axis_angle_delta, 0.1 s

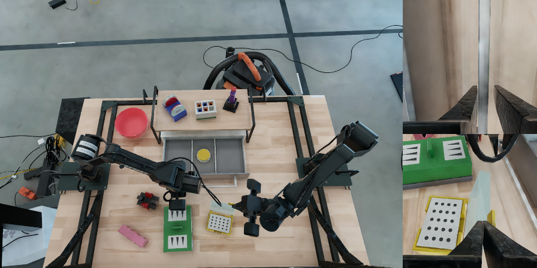R -156 -113 120, 12 77 -62, 99 -16 -1, 0. L -65 95 46, 8 -9 -99, -100 -1 -8, 15. Camera -291 -10 1029, 43 2 -90, -2 -100 -3

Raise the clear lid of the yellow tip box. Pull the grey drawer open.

right position: 2.2 -0.4 -0.8; rotation: 0.65 -0.38 0.66 0.2
left position: -1.6 0.0 -0.1; rotation: -0.01 1.00 -0.04 2.9; gripper: 1.4
